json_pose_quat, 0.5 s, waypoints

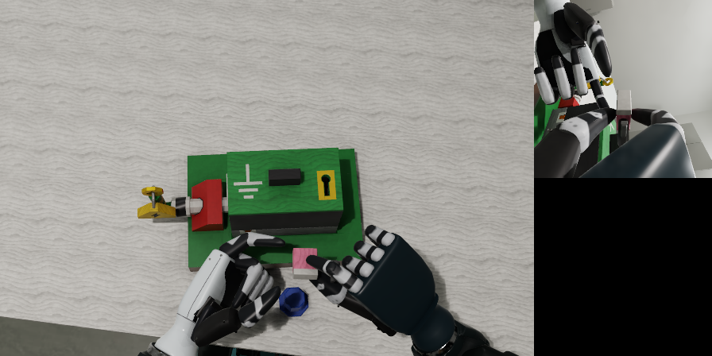R 380 -23 201, 25 97 -5, 22 -1 98, 13, tips -7 76 198, 0 109 195, -12 80 139, -35 88 135, -57 99 133. L 377 9 179, 19 -81 56, 97 6 -24, 53, tips -17 69 178, -8 174 173, 5 111 123, 28 117 119, 51 127 115. Camera 196 -3 1006, 33 5 -94, 14 -99 0
{"right": {"position": [0.380, -0.023, 0.201], "rotation": [0.014, 0.168, 0.704, 0.690], "gripper": 0.013, "thumb": [-0.007, 0.076, 0.198], "index": [0.000, 0.109, 0.195], "middle": [-0.012, 0.080, 0.139], "ring": [-0.035, 0.088, 0.135], "little": [-0.057, 0.099, 0.133]}, "left": {"position": [0.377, 0.009, 0.179], "rotation": [0.605, 0.235, 0.404, -0.644], "gripper": 0.053, "thumb": [-0.017, 0.069, 0.178], "index": [-0.008, 0.174, 0.173], "middle": [0.005, 0.111, 0.123], "ring": [0.028, 0.117, 0.119], "little": [0.051, 0.127, 0.115]}}

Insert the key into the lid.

{"right": {"position": [0.378, -0.023, 0.196], "rotation": [0.011, 0.170, 0.707, 0.686], "gripper": 0.000}, "left": {"position": [0.381, -0.014, 0.197], "rotation": [0.599, 0.238, 0.409, -0.646], "gripper": 0.060, "thumb": [-0.017, 0.070, 0.179], "index": [-0.008, 0.173, 0.173]}}
